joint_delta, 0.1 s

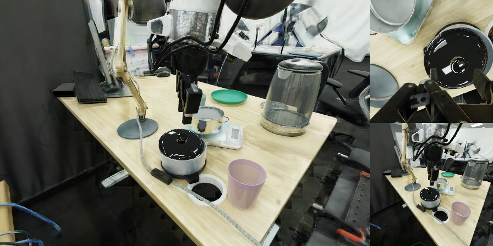R joints 7 8 24 -128 -10 142 -23, 497 275 146, 13 0 -99, -86 49 -12, 53. Camera 201 538 340, 66 -58 -48, -67 -74 -1

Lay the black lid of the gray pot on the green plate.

R521501504493472512549499
